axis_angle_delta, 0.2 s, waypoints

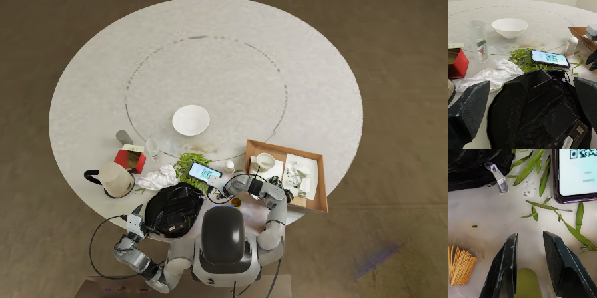R 268 18 53, 13 33 -93, 88 -47 -4, 23. L 164 289 176, 90 -35 -24, -35 -93 4, 82. Camera -89 9 1140, 48 -1 -88, -1 -100 0

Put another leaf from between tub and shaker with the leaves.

right position: 1.6 1.3 -1.7; rotation: -0.33 -0.16 -0.93 5.6; gripper: 2.4
left position: 0.0 0.0 0.0; rotation: 0.71 -0.34 0.62 0.1
